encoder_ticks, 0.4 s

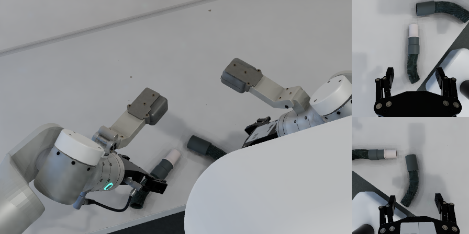R joints 51 61 -65 -122 95 51 -32, 398 -135 88, 43 32 -85, 59 -81 0, 72. L joints -66 49 77 -115 -85 58 18, 401 46 89, 31 -42 -85, -81 -59 0, 72. Camera -3 122 842, 54 -18 -82, -32 -95 0
2623,2745,1313,658,3129,2633,1684,72,1294,2611,2929,740,1080,2712,2253,72

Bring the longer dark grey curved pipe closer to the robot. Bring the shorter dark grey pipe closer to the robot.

done
